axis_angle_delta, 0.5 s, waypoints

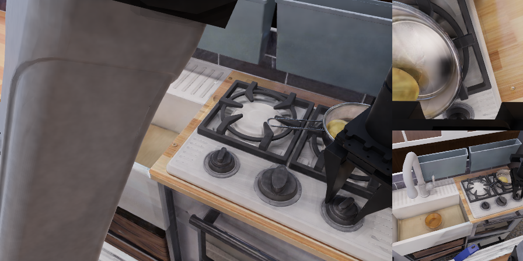R 272 -189 20, -1 1 -100, -37 -93 0, 30. Camera 11 -155 351, 61 37 -70, 50 -87 -3

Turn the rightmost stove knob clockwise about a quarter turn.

position: 0.1 0.0 0.0; rotation: 0.01 0.01 -1.00 63.8; gripper: 0.0
